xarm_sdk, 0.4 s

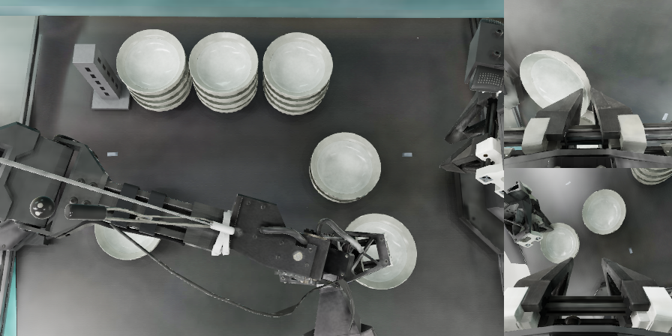R 11 -248 255, -8 46 -88, 91 -32 -25, 38. L -114 -136 97, 5 -36 -93, -15 92 -36, 8. Camera -162 -4 799, 26 1 -96, 1 -100 -1
right.set_servo_cartesian([11.0, -248.1, 254.7, -164.1, -23.2, 64.2])
right.set_gripper_position(497)
left.set_servo_cartesian([-114.1, -135.5, 96.6, -158.7, -0.2, -171.0])
left.set_gripper_position(110)

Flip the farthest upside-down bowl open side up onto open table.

right.set_servo_cartesian([10.8, -247.6, 254.2, -164.1, -23.1, 64.3])
right.set_gripper_position(494)
left.set_servo_cartesian([-106.7, -141.3, 104.7, -157.1, 0.0, -170.0])
left.set_gripper_position(0)
